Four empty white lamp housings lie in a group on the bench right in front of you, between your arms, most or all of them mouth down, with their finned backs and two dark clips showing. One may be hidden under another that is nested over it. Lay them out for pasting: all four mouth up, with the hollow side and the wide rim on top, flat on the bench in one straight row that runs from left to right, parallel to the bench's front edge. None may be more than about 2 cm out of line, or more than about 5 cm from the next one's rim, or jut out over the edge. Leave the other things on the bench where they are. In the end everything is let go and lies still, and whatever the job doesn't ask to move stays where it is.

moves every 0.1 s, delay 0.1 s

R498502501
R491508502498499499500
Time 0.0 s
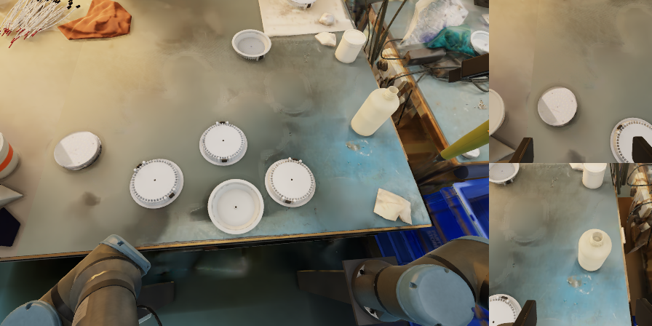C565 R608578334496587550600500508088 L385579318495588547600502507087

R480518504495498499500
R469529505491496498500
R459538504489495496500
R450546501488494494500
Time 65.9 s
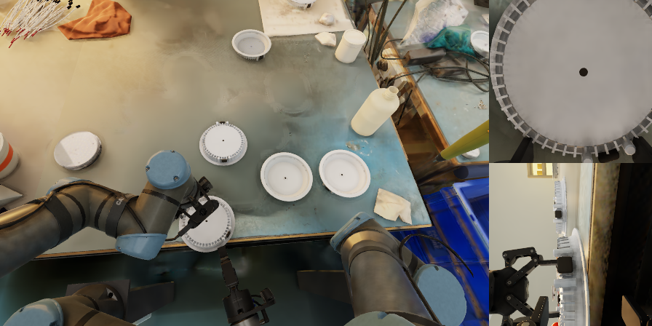C565 R488680267467510594503599490068 L466679296500600501427501431087

L504498496
L503498496
L503498496
L503498497
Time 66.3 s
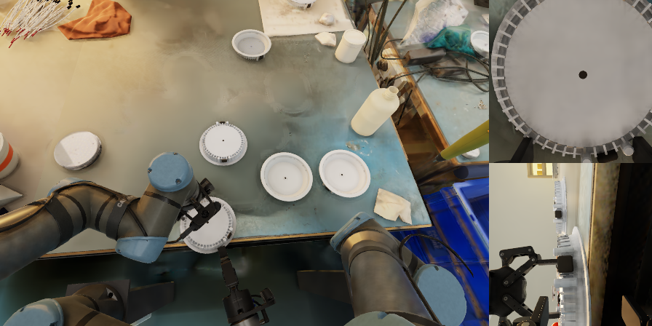C565 R488680267467510594503599490068 L467678295500600501427501431087

L503499497
L500494500
L498489503
L498491503
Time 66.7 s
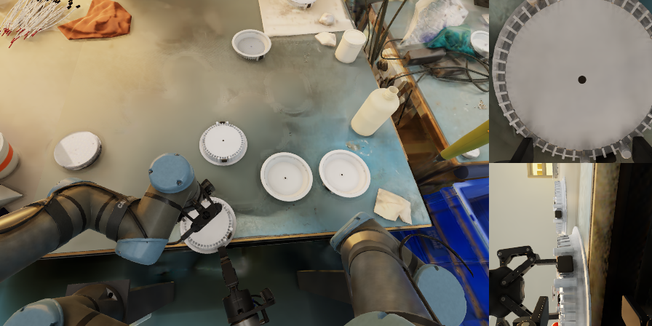C565 R488680267467510594503599490068 L468677294500600501427500431087

L499496501
hold
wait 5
L498504503500501500500
L496509506
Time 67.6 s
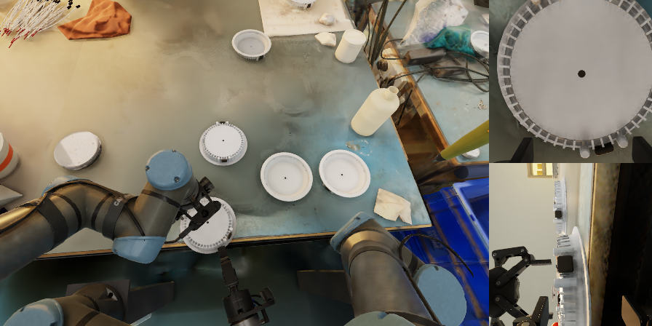C565 R488680267467510594503599490068 L467675295500600501427501431087

L495512508500502500500
L495512507
L495511507499502500500
L494512507
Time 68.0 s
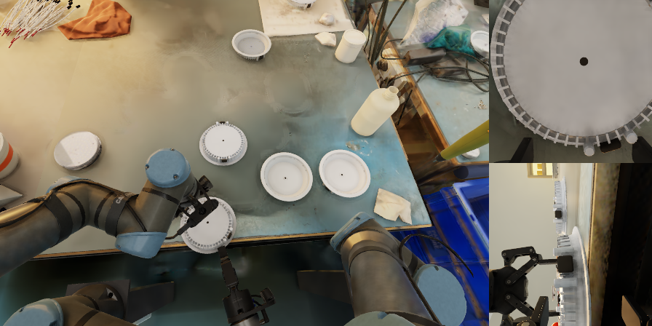C565 R488680267467510594503599490068 L466679298500600501426501433087

L494512508
L494511508
L498506503
L501500499
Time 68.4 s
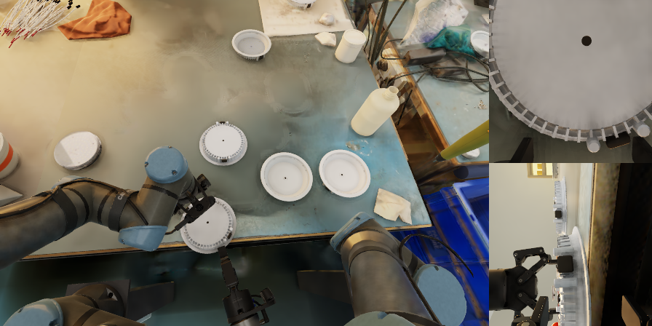C565 R488680267467510594503599490068 L464683300500600500425500433087

L506496494
L508495492
L510495490
R499500500 L510495490
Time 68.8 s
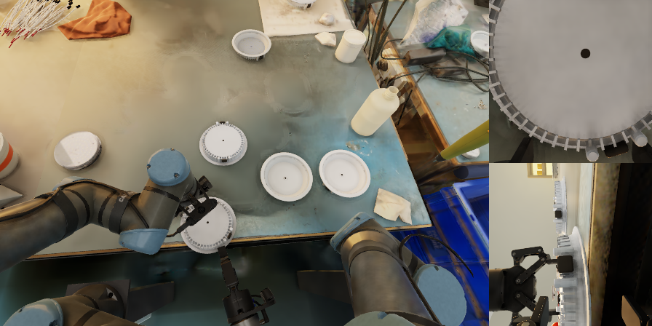C565 R488680267467510594503599490068 L466682298500600500425500433087

L510494489
L510494489
L510495490
L510495491
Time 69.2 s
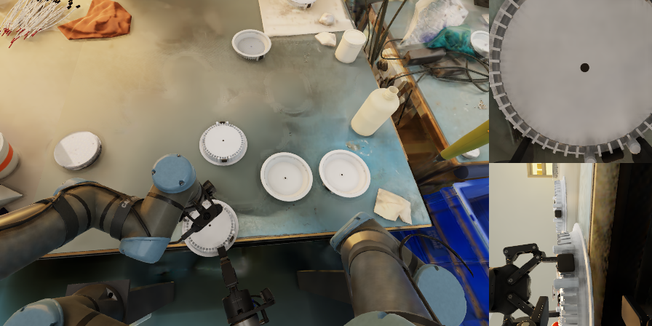C565 R488680266466510594503599490068 L469680294500600500425500433087

L509495491
L506496494
L506497494
L506497494
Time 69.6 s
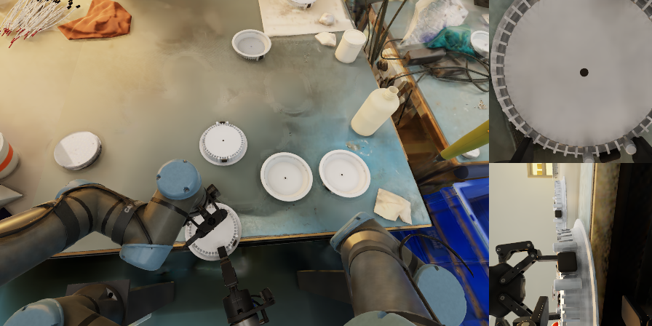C565 R488680267467510594503599490068 L472679291500600500425500433087

L507496493
L503494498
L500493501
L499493503
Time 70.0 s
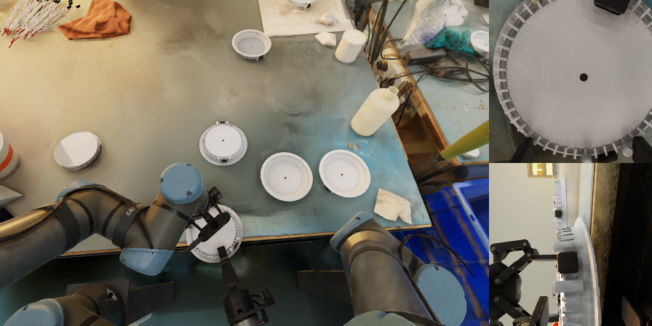C565 R488680267467510594503599490068 L473677289500600500425500433087

L499494503
L499495503
R500497500 L499492503
R500494500 L499489503
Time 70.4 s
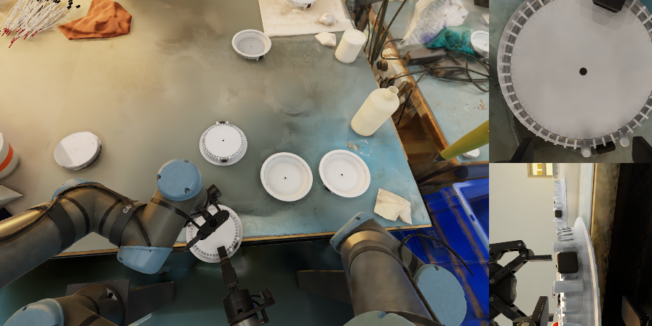C565 R488680267467510594503599490068 L473675290500600500425500433087

R500492500 L499486503
R500491500 L499486502
R500494500 L500490501
R500497500 L500495501
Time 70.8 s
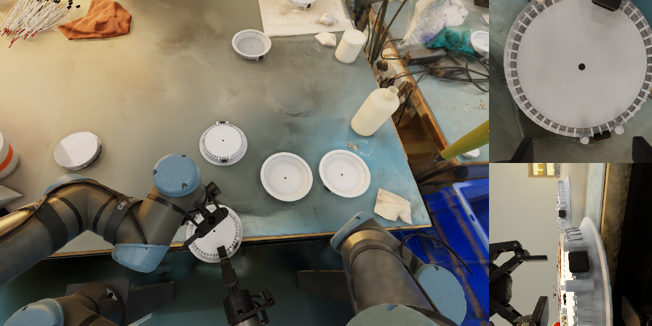C565 R488677267467510594503599490068 L472671290500600500425500433087

hold
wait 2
L502498507501502500500
L506493523501505500500
L511488546500509500500
